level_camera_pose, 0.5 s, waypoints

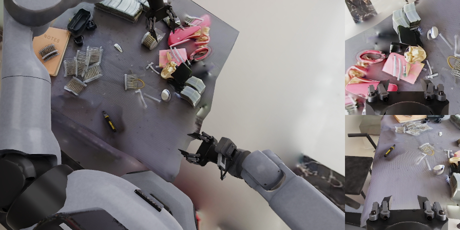R 41 870 157, -60 71 37, 53 0 85, 57. L -27 863 548, 19 93 -31, -85 0 -53, 69. Camera 970, 0 96 28, 100 0 0
R510717289440571537553500585057 L493716387519593469415500447069

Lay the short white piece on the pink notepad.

done
